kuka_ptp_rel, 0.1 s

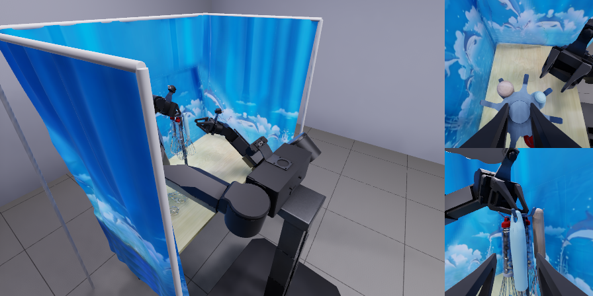R joints -38 17 6 -90 -60 35 28, 644 -121 340, 52 76 39, 84 -53 -8, 45. L joints 98 -10 -73 42 102 -47 -66, 704 -43 406, 11 -77 -62, -99 -15 0, 25. Torso joints 120. Base. Camera -109 569 871, 53 -63 -56, -76 -65 0

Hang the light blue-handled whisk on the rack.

R: PTP_REL {A1 0.18, A2 0.14, A3 -0.23, A4 -0.26, A5 0.04, A6 0.00, A7 0.00}
R: GRIP(46.1)
L: PTP_REL {A1 -0.01, A2 0.03, A3 0.03, A4 0.14, A5 -0.10, A6 0.12, A7 0.04}
L: GRIP(20.1)
